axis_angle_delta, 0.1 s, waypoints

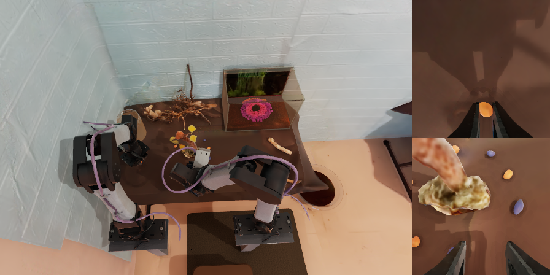R 242 -1 46, 73 -3 -68, -17 -98 -13, 33. L 282 251 22, 1 0 -100, 76 -65 1, 10. Camera -166 -25 930, 52 -1 -85, -5 -100 -2

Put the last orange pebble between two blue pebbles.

right position: -0.4 -9.0 0.0; rotation: -0.44 0.87 0.22 13.5; gripper: 3.4
left position: -1.2 -3.9 4.0; rotation: 0.27 -0.90 -0.35 14.4; gripper: 0.0
